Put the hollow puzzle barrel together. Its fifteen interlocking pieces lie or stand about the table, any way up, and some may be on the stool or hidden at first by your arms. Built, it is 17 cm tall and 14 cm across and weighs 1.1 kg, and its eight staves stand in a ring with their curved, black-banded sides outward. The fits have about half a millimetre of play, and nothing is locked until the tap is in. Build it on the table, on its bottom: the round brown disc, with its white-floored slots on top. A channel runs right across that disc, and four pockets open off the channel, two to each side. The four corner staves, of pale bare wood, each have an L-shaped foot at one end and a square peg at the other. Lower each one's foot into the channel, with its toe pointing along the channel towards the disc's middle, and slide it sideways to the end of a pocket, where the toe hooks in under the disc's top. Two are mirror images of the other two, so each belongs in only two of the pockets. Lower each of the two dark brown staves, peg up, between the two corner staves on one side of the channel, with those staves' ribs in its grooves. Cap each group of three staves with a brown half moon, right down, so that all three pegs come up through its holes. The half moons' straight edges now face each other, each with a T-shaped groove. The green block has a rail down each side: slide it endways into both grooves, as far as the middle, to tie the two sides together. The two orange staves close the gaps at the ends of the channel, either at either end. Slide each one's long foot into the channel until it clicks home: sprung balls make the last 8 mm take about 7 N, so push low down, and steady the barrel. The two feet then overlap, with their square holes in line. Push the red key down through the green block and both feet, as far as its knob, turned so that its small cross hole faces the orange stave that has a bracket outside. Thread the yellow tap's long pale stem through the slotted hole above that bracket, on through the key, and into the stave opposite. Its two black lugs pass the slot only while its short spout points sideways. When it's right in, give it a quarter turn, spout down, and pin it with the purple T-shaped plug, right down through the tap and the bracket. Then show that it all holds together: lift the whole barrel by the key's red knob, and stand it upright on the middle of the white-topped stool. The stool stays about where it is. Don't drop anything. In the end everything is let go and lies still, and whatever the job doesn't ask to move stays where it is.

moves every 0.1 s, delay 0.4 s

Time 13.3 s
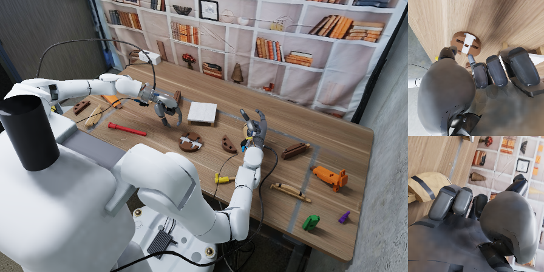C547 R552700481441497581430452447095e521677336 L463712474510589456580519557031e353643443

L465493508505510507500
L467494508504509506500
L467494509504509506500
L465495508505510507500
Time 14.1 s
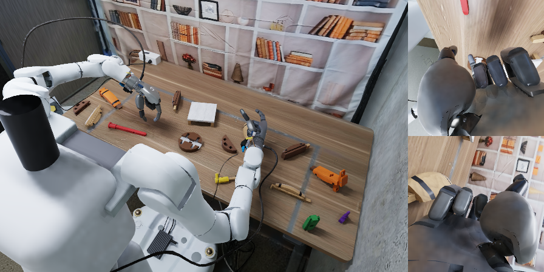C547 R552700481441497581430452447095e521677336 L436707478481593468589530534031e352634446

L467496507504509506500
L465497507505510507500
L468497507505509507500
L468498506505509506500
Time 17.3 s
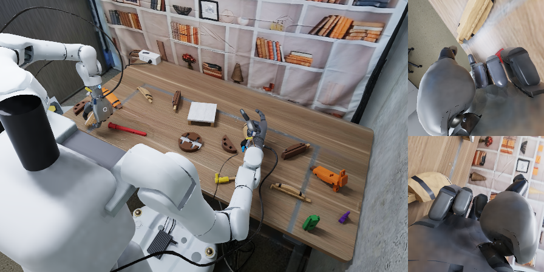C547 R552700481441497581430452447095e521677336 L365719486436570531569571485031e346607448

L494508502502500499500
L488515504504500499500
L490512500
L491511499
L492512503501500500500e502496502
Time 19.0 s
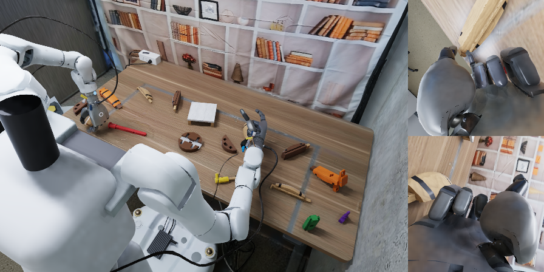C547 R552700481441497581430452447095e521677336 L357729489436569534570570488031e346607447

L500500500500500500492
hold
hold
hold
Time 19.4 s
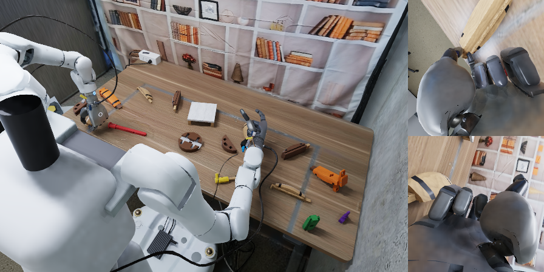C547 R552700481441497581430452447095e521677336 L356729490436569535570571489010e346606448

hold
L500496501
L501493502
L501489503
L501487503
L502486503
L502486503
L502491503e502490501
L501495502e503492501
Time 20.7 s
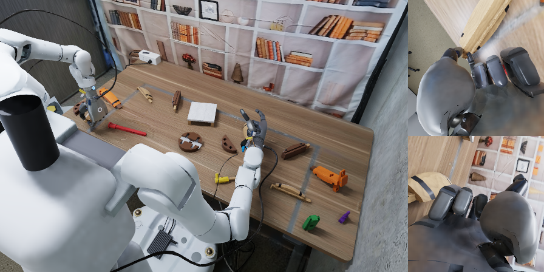C547 R552700481441497581430452447095e521677336 L357722491436569534570571489010e346603447

hold
hold
R504493495499500502464 L503493511503501500492
R508485491498499504464 L507486521506503500492
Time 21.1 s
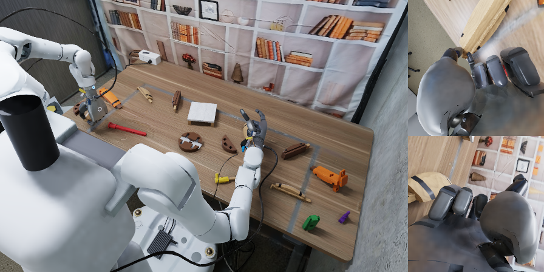C547 R552700481441497581430452447095e521676336 L357722491436569535570571489010e346602448

R505478493497499504489 L512477534509504499492
R499474497496498504500 L517473539511505498492
R488471503495496504500 L521470543513506498492
R484469507494496503500 L524469543514506499492e504485501
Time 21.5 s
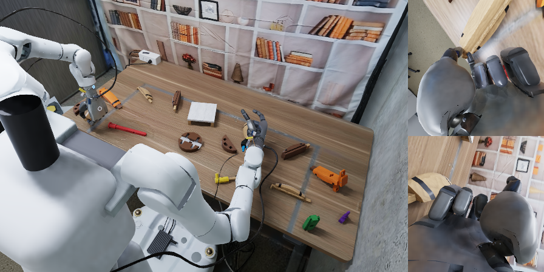C547 R554698479441496581432449448057e523676334 L357720495436567538569572490010e346601448

R480473511495496501500 L525473537513506499492e503486500
R479478512496497499500 L524477530512506499492
R479482513497497499500 L521481524511505499492
R476484513497496499500 L524481523512505499492
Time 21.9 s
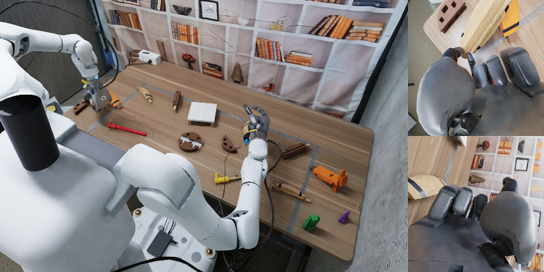C547 R551690479439499579437441450057e527673330 L363711509440561551570572496010e347597447

R475484513496497499500 L526481522513506499492
R478485511496497498500 L524484517511505498492
R475484511497496497500 L525485515511505498492
R473484511496496497500 L528485516513506499492
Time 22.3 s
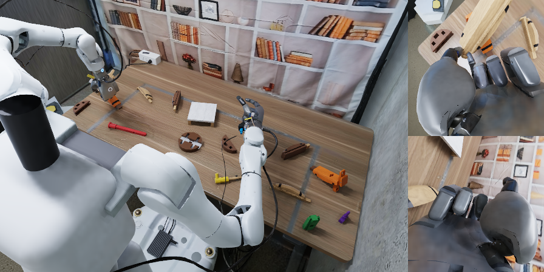C547 R543683484435504576439438451057e530671331 L371702521444552565570572503010e347594448

R476486509497497497500 L525488512511505499492
R475485509497497496500 L526490510511505499492
R471487509495496496500 L529489511513506499492
R474486508497496497500 L526492507510506499492
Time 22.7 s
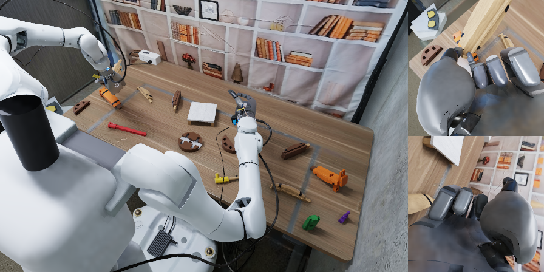C547 R533678488432512572439436453057e532669336 L383694529451538579571569511010e347593447

R475485508497496495500 L527493506509506499492
R471488507495496492500 L530490509512506499492
R473487507497496494500 L527492506510505499492
R473486508497496494500 L527494505510505500492
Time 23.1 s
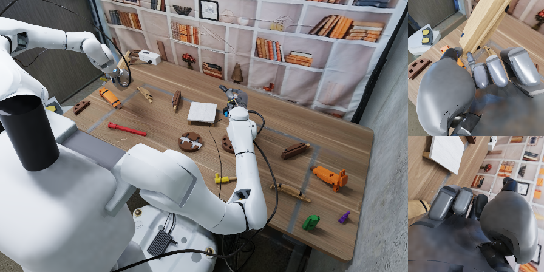C547 R523673492430519568438437453057e533667342 L393690534457525587573566517010e347594447

R472490508495496492500 L530492508513506500492
R474488507497496493500 L527494505510505499492
R475488509498497492500 L527497502509505499492
R473491510496497491500 L531493505513506500492
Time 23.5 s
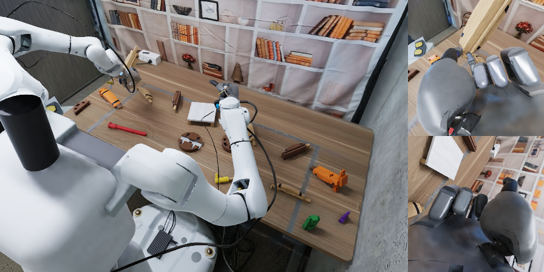C547 R514670494429530564434440455057e534665350 L403686538463510592574563523010e349595449

R474490509497496493500 L527496502510506500492
R476489512498496492500 L528499499509506499492
R476492515497497490500 L532497500512506499492
R478492513498497492500 L528499499509505500492
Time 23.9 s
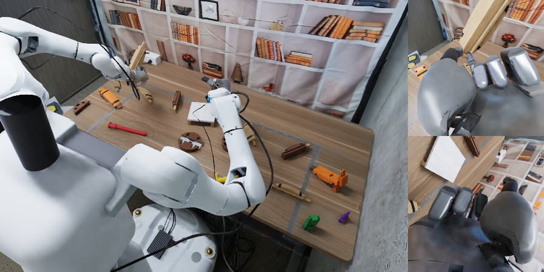C547 R503668497431542558429445456057e533662359 L414681541470493595577557528010e354597452

R479492515498498493500 L527503496509505500492
R480495518497498491500e496478530 L532500496512505499492
R479494516498497492500e499477526 L530503493509505499492
R484493516499498492500 L529506489509505500492
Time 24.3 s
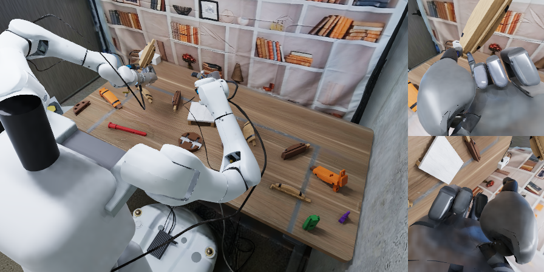C547 R495665501433550554426451454057e531658369 L424679541477481595579553530010e359600455

R484495517499499493500 L531505488511505500492
R482496517499498493500 L534508486510505500492
R485496516499498494500e495477521 L532510484509505500492
R488496514499499494500e497477519 L529509483508505499492
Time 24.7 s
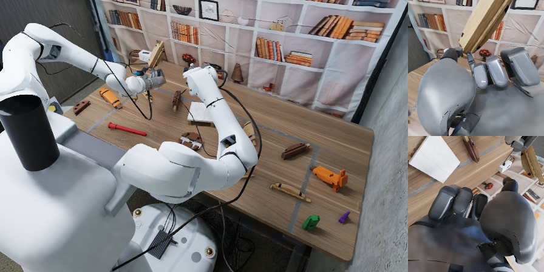C547 R487663507438560551422458454057e528650380 L437678540483464592582547533010e368605458

R491495512499500495500 L525510484506504499492
R491496510499499496500 L519508487505502500492
R496499505 L515506489504502500492
L513505491504502500492e506515498
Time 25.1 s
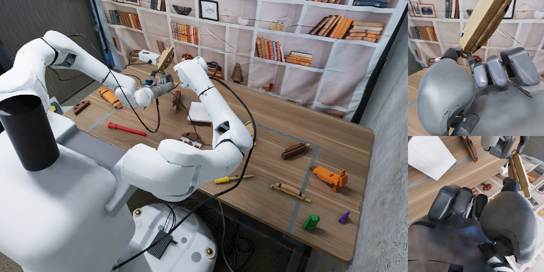C547 R481662513441565548420463453057e525645387 L448679535489453587584542534010e377612459

Re506492500 L509504493503501500492e504514498
Re507490500 L507505494502501500492
R502499501 L507503494
L506502495502501500492
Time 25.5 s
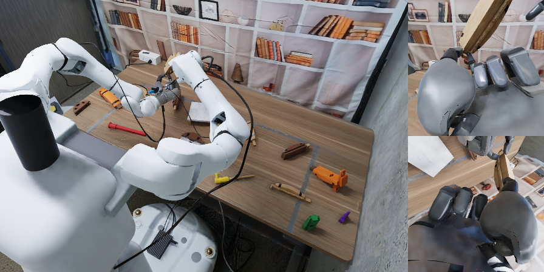C547 R478661516444568547419466452057e523640391 L456682530492446584586539533010e383617460

L506502496
L506502496502500500492
Re507491500 L505501496
Re506492500 L503501498e497507499
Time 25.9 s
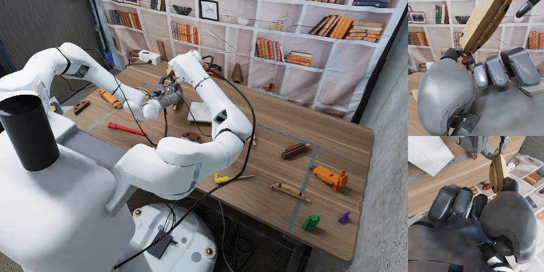C547 R479661516444568547419467452057e525638392 L459683527493444582586538533010e385621459

R503499501 Le495505499
L498501501
L498501500
hold
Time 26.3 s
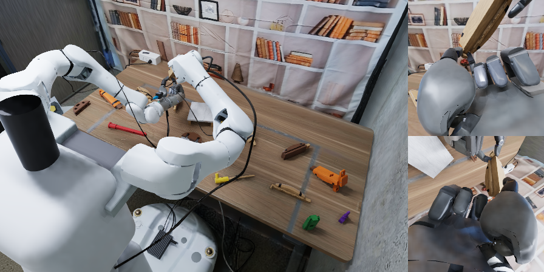C547 R478661516444568547419466452057e525637392 L462683526494442581586538534010e387623459

hold
hold
hold
hold
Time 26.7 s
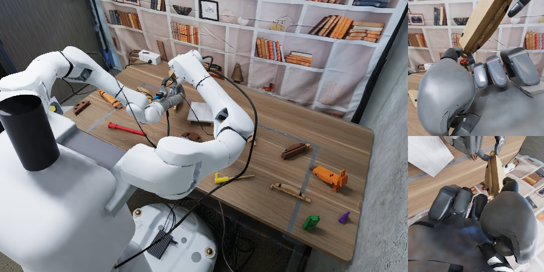C547 R478661516444568547419467452057e526636392 L461683526493442581586537534010e386624458

hold
R495507505
R491513509
R491511506
R492510505
R492510507
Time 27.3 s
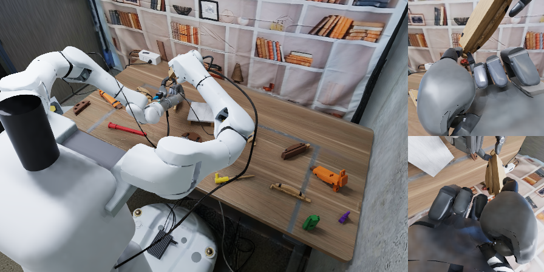C547 R479662517444568548418467453057e525636392 L461684526493442581586538534010e386624458

R491510505
R492509504
R494507504
R494507503
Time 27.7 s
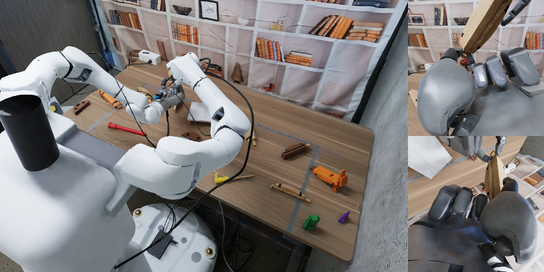C547 R476666520445568548418467453057e523637393 L461684526493442581586538534010e386624458

R495505503
R494505503
R494506503
R494505502
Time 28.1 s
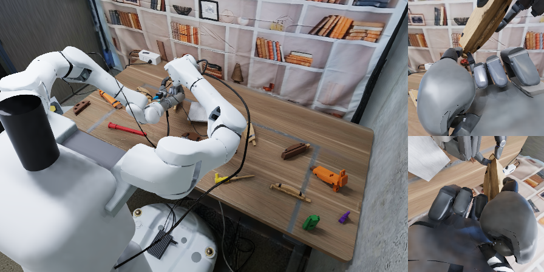C547 R473668521445568548418467453057e520637395 L461684526493442581586538534010e386624458

R496503501500499501460
R497501500500499501460
R499502500500500500469
R500502499500500500470
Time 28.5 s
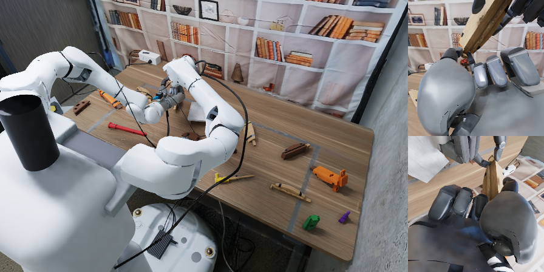C547 R472670523445568548418467453057e519637395 L461684526493442581586538534010e386624458

R500502499500500500470
R500502499500500500470
hold
hold
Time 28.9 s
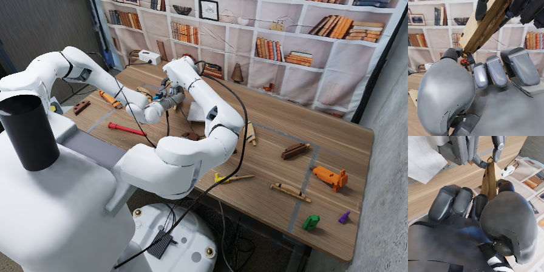C547 R471670523444568547419466452033e519638395 L461684526493442581586538534010e386624458

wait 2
L500499500500501500526
L500499500500501500526
L500499501500500500517
R499498501
R499498501
hold
R499498501
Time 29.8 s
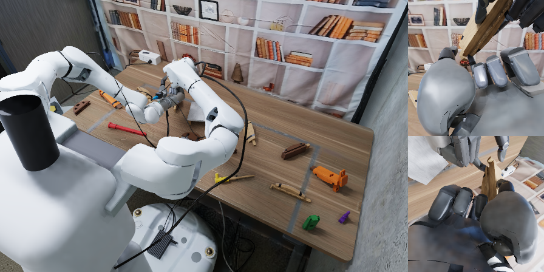C547 R471671522444568547419466452033e519638395 L461683526494442581586537534030e385624458

L497512496499499499500
L493522493497499498500
R514502500500498498490 L496519492492497494500
R527506499499497497490 L499509494488495491500
R539508498499496495490 L503499496489495490500
R538507497500495494490 L504497497490496491500e490500500
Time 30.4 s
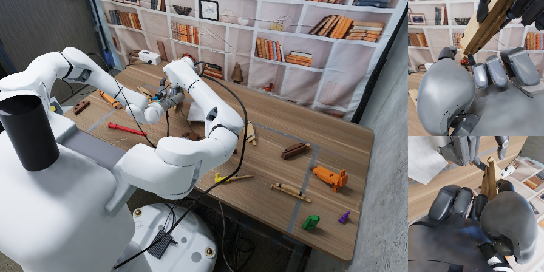C547 R471671523444568547419466452033e520637394 L460687525492443582587537534030e385625458

R534507496500495495490 L503497498491497492500e490501500
R532510492500493494490 L501499497491496492517
R531512488499492492490 L501500497491496492517
R532515485499492492490 L502499497491496492508
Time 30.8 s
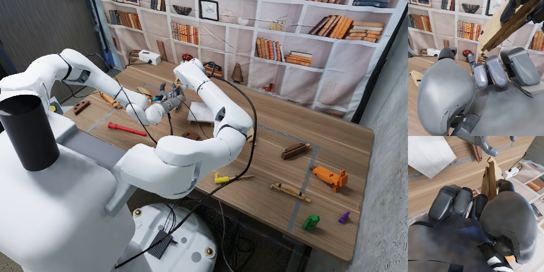C547 R482674522444571543420469448033e526635392 L460689524482457588588532534030e384626458

R519508491500495495490 L501498498494497495500
R514511486499494494490 L502497498494497494500
R510514478499489492490 L502499498491496492500
R514515478499491492490 L502497499492496493500
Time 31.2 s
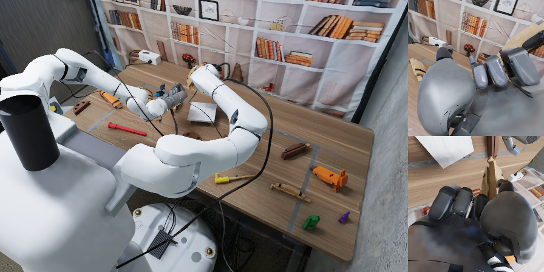C547 R496679518447577536424477439033e536631385 L460690522471473592590527536046e381625458

R511517476498491491490 L502496499492496492500
R504518472499489490490 L503497498490496491500
R503515475499491492490 L502496499491496492500
R500517473498491493490 L502495499492496492500
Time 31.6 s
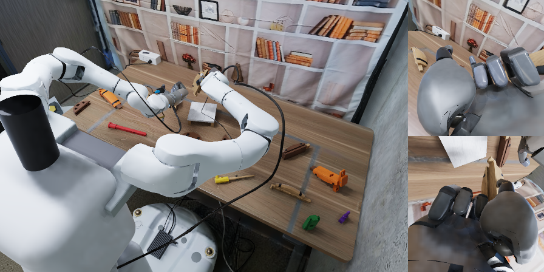C547 R502684511452582530429483432033e543629379 L460690521465486593590523537047e379624458

R496516471499489492490 L502497498491495491500
R496515472499490492490 L502497499492496492500
R490516472498492493490 L502497499493496493500
R483514472499492493490 L501498499492496493500
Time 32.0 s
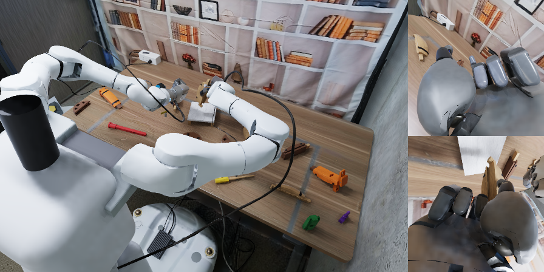C547 R503690501459588523437491423033e548627372 L461690520459503591590518540047e377623458

R479514470499491493490 L502497498491496492500
R488509480499495496490 L501497500495497495500
R485507482499496497490e501505495 L501497500495497495500e496503499
R480507480499495495490e500506496 L501499498492496494500e494503498
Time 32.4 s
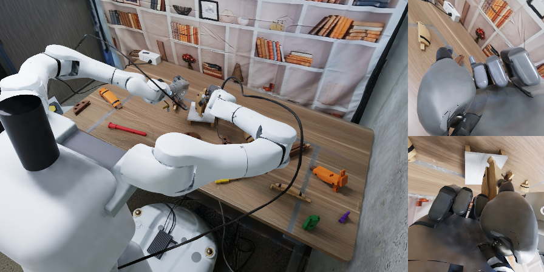C547 R500696490466593517447496415033e551625367 L462690519455519587589514543047e375622458

R471511474498494496490 L501499499491495493500
R480508482499496498490 L501499500495497495500
R479508483499497498490 L500499500494496494500
R478508483500497497490 L500501498491495493500
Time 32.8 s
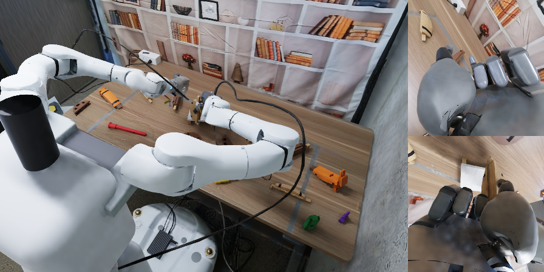C547 R494699482472595514453499412033e552626365 L462689519453531582588511546047e374622458

R475508483500496498490 L501498500493496493500
R484514488 L500497500492495492500
R492517494 L500500498490494492500
R496517495499499499490 L500498501492495493500
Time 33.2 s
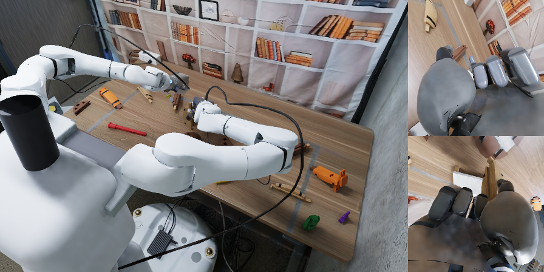C547 R487702476475596512457500410033e551627365 L463690517452542577586509549047e372622458

R499510497 L500498500491494492500
R499504499 L500499499488492490500
L501498500487492489500
L501498500487492489500
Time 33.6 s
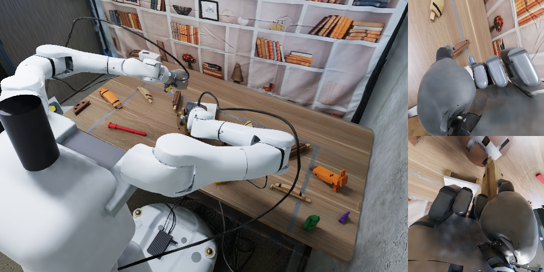C547 R481708471477597511460501408033e550630366 L463690516452558566584506555047e370621457

L500499500487491489500
L500499500487491490500
L499499500487491490500
L500499500487491490500
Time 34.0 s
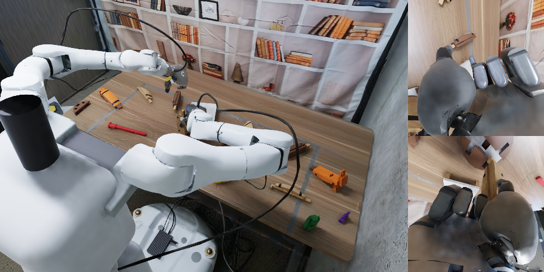C547 R481708471477597511460501408033e550630366 L464690515457576548578506562047e368621457

L499500500487491490500
L500500500487491490500
L499500500487491491500
L499500500487490491500
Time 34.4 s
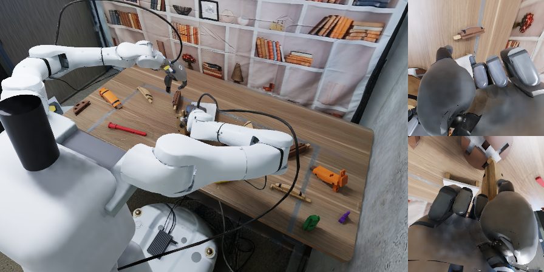C547 R481709471477597511460500408033e550631366 L465690513465590527571508570047e366621456

L499500502493494495500
L498501503
hold
hold
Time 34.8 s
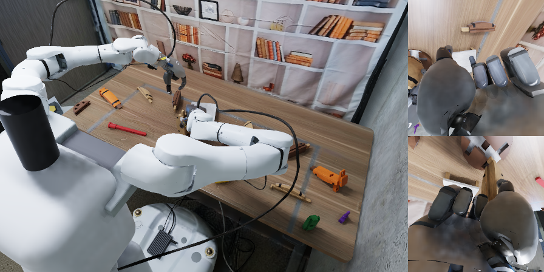C547 R481709471477597511460500408033e550631366 L466690511476597504564512576047e364622456

hold
L500500498494496496500
L501500497488493492500
L499501500487490491500
L499502500487490491500
L499502498486490491500
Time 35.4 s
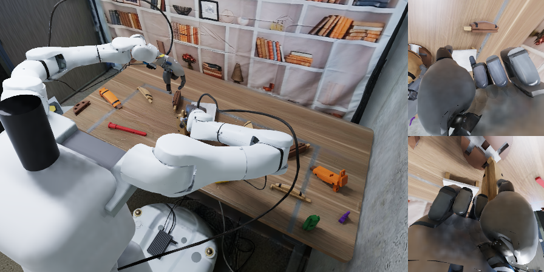C547 R481709471477597511460500408033e550631366 L466690511478598501562514577047e364623455

L498502499486490492500
L499502500486490492500
L500502499486490492500
L499503499486490492500
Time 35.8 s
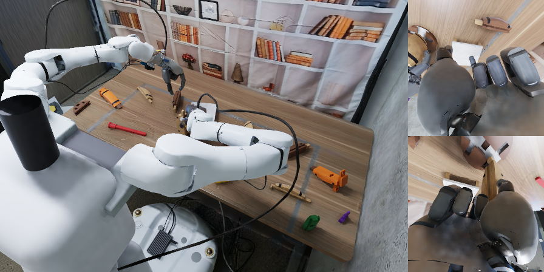C547 R481709471477597511460500408033e550631366 L467690509495597477554522581047e362625454

L499503499486490492500
L498503499486490493500
L498503498486490493500
L499503498486491492500
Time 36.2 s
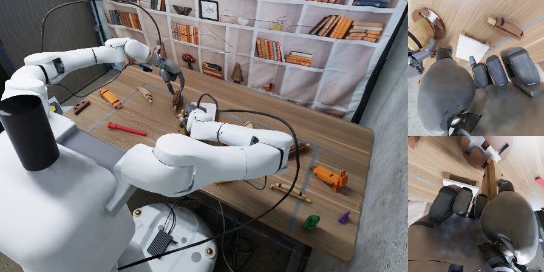C547 R481709471477597511460500408033e550631366 L468690507511590458546533582047e361627453

L499503498486491493500
L499504498485490493500
L500503498485490493500
L498504498485490493500
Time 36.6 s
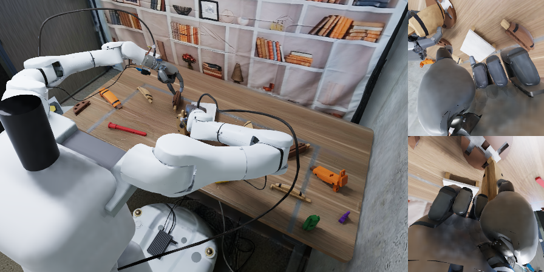C547 R481709471477597511460500408033e550631366 L469690506528577443540545580047e360630452

L499504497485491493500
L498505497486491493500
L499504497485490493500
L499504496485491494500
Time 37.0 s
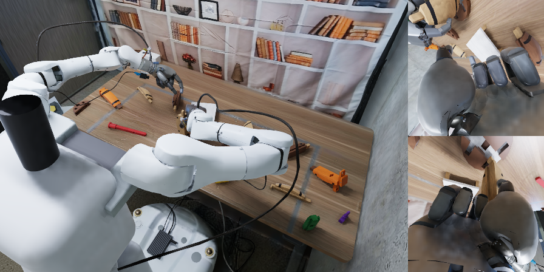C547 R481709471477597511460500408033e550631366 L470690504544560433536557574047e359634450

L500505496485491494500
L500504496485491493500
L499505496485491493500
L499505496485491493500
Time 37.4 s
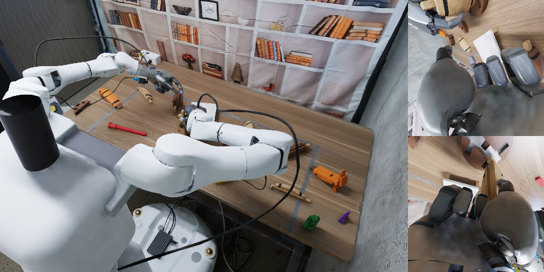C547 R481709471477597511460500408033e550631366 L471690502558539429534568565047e357637448

L499505495485492493500
L499505494485492493500
L500505495485492493500
L500505494484492493500
